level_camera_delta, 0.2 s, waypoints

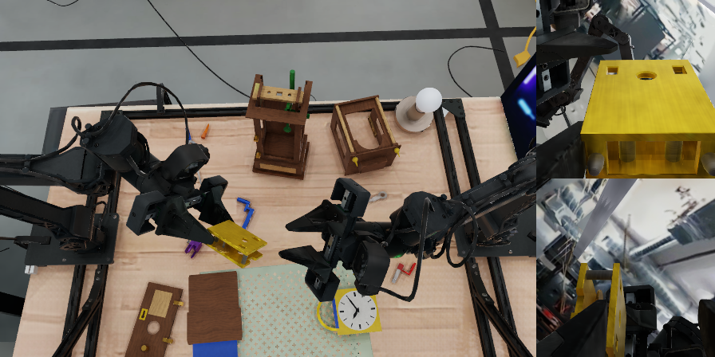R 10 564 159, -87 -48 -14, 26 -67 69, 38. L -92 578 178, 77 -7 -64, -47 -73 -49, 52. Camera 1009, -3 91 41, 100 4 0

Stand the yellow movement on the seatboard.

R500500501499500499499 L512485505498499493459
